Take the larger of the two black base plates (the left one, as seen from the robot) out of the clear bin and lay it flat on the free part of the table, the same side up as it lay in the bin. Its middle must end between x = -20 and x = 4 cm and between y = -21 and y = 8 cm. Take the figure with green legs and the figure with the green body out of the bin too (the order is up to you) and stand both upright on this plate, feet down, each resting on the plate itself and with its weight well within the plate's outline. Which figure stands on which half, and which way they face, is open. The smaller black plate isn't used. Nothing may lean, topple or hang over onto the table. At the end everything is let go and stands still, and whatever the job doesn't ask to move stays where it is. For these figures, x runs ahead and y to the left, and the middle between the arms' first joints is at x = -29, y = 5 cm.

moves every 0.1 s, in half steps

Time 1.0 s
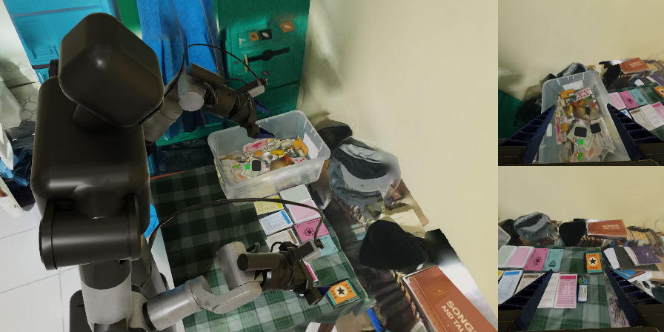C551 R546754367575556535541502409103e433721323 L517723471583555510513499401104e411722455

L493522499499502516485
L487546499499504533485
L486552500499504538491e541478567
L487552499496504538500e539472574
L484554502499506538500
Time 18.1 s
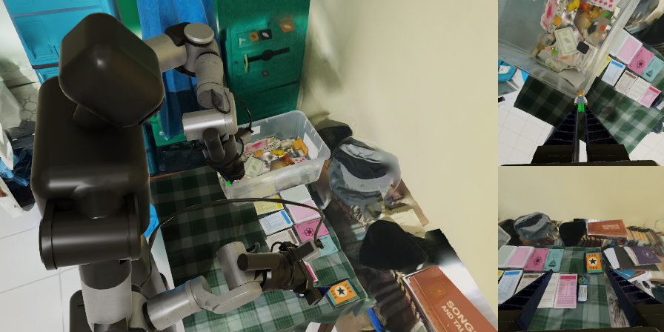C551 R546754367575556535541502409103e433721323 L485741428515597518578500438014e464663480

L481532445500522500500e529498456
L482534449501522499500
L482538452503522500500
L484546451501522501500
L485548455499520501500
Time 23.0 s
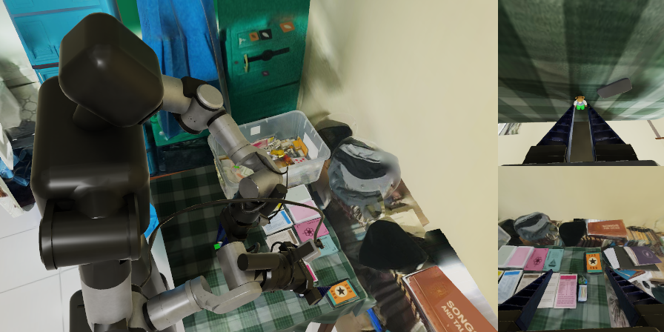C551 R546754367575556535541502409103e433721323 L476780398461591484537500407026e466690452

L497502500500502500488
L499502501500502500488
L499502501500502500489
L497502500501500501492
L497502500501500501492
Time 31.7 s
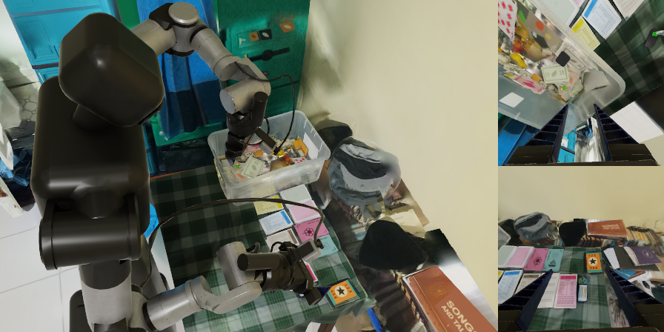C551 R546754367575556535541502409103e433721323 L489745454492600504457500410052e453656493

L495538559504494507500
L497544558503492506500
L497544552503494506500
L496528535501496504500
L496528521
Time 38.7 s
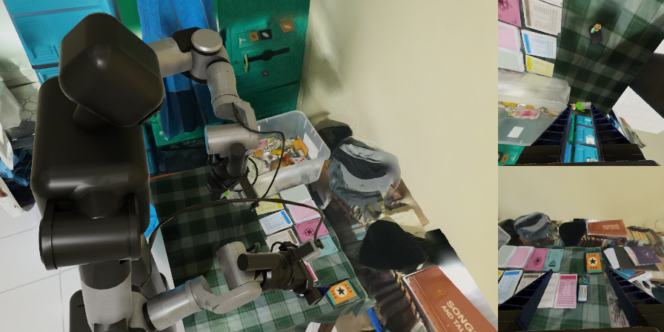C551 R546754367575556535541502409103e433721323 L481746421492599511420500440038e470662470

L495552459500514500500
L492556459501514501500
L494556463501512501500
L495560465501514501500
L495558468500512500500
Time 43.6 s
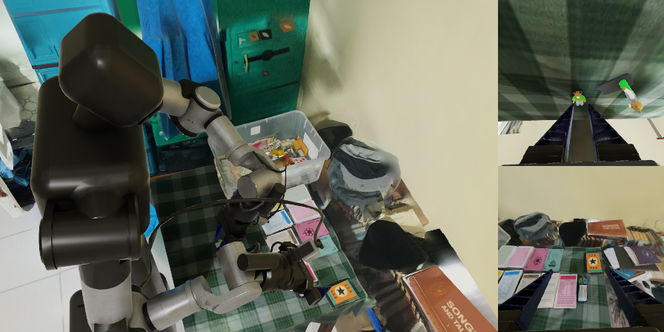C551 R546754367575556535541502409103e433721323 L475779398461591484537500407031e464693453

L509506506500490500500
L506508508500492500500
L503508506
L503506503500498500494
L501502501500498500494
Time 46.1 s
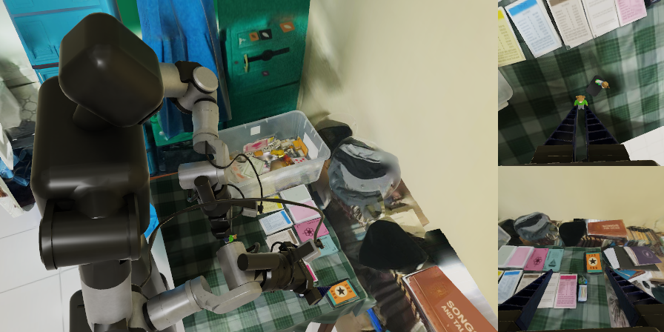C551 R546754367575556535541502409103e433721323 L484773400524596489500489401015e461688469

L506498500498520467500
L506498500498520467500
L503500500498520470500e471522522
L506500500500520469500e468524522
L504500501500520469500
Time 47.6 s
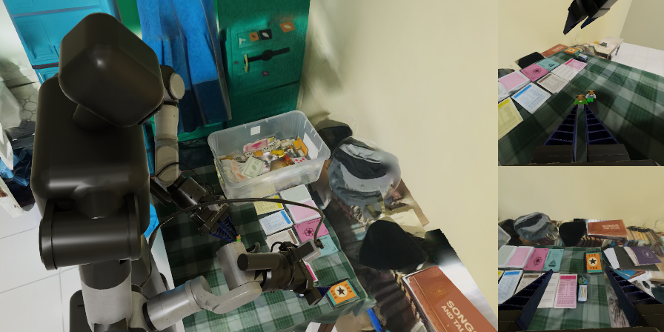C551 R546754367575556535541502409103e433721323 L490773398574543449444499417015e432701486

L500514514
L504500501
hold
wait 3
L494504486
L490508476
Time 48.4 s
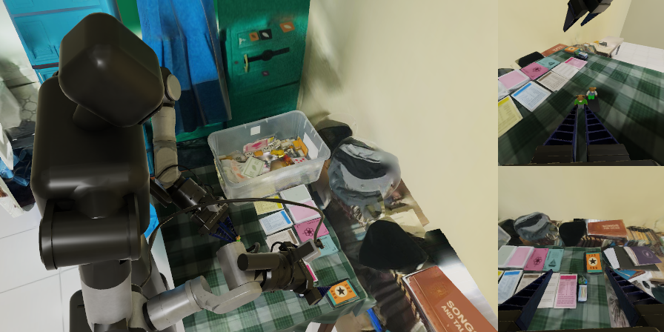C551 R546754367575556535541502409103e433721323 L490774397575542449444500417015e429703486

L488510475
L490512482
L493508490e483514492
L494508494e482514493
L497506494
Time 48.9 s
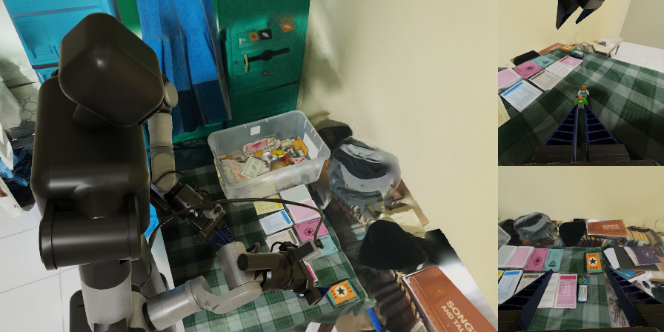C551 R546754367575556535541502409103e433721323 L488776394575543449444500417015e427706483

L498506490
L498506490
L499506496
L499508499
L500510500
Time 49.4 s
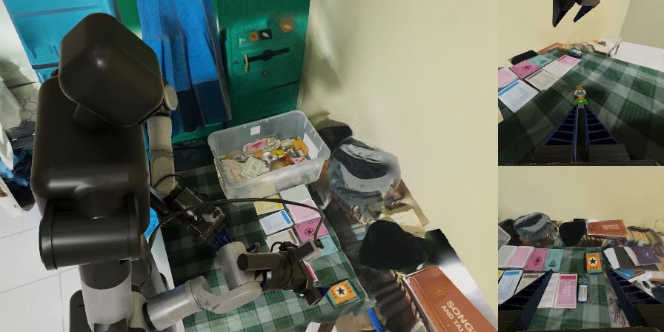C551 R546754367575556535541502409103e433721323 L488777392575542449444500417015e427708481

L500506500500498500520
L500502500500498500520
L500500500500498500514
hold
hold
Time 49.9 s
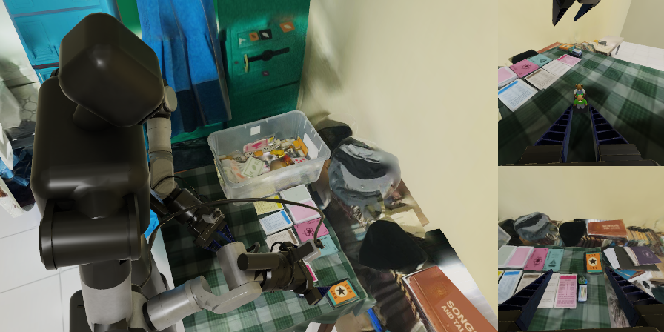C551 R546754367575556535541502409103e433721323 L488778391575542450444500417034e427707481

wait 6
L492474506507500513500
L482448513517500525500
L485428507517502528540
L485432504516504529540
L494440509519504529540
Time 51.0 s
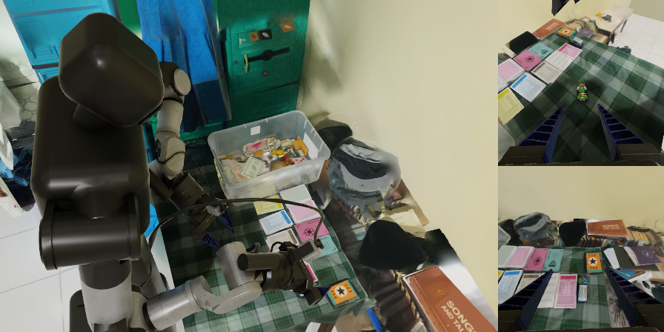C551 R546754367575556535541502409103e433721323 L483768396561568459445500417072e438698485

L502444510520502528538
L506460503510502513526e537472494
L507480496500502500511e503496500
hold
hold
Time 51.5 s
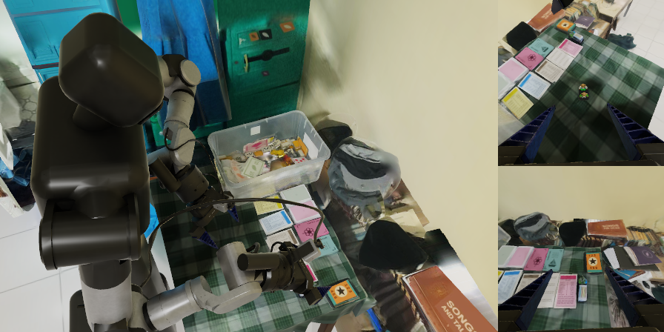C551 R546754367575556535541502409103e433721323 L484762397554575463444500417103e446692485

hold
hold
hold
hold
hold
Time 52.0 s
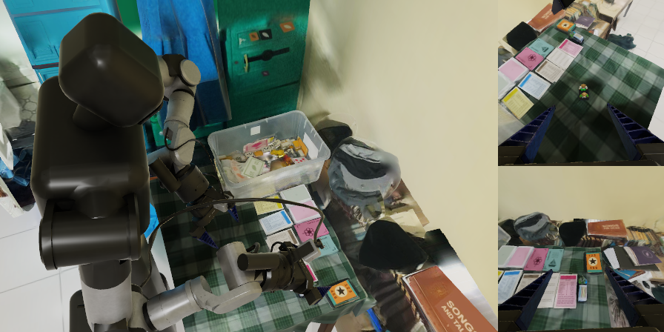C551 R546754367575556535541502409103e433721323 L484762397555575463444500417103e446691485

hold
hold
hold
hold
hold
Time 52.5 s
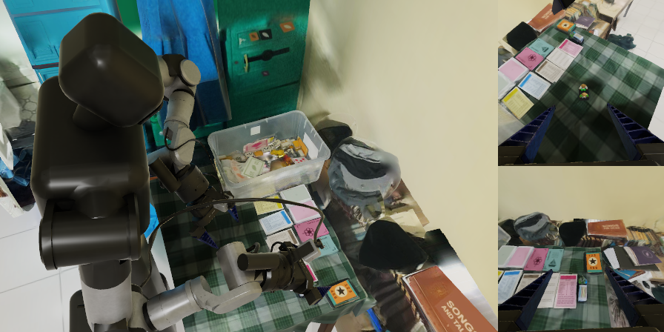C551 R546754367575556535541502409103e433721323 L484762397555575463444500417103e446691485

done
